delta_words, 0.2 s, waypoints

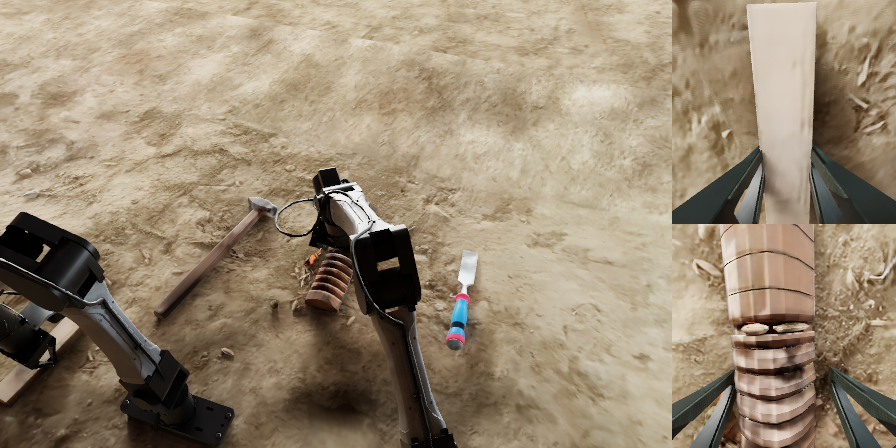R 25 1018 886, 12 94 32, 94 -1 -34, 95. L -567 1011 610, 11 98 18, 89 -2 -46, 43. Camera 1334, 0 72 69, 100 0 0

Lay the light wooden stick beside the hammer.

R left 5 up 2 near 3 tipaway 0 open 1 L tipaway 0 close 43
